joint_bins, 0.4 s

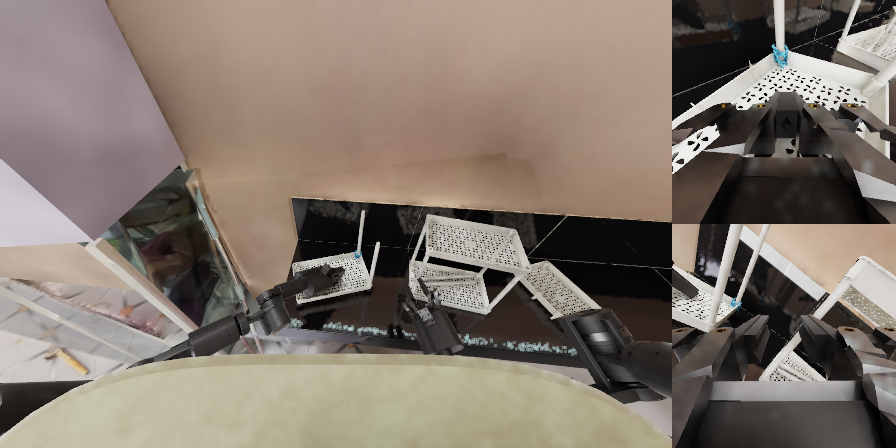R joints -62 67 -17 -99 -60 91 75, 491 -250 172, 99 10 -12, 15 -82 56, 34. L joints -103 -98 143 -60 12 16 -20, 623 -19 56, 59 -61 -52, -72 -70 0, 0. Torso joints 198. Base. Camera 117 1 820, 71 0 -71, 0 -100 0

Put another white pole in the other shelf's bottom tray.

125 137 124 148 89 107 222 120 130 125 124 134 132 121 129 0 128 128 128 128
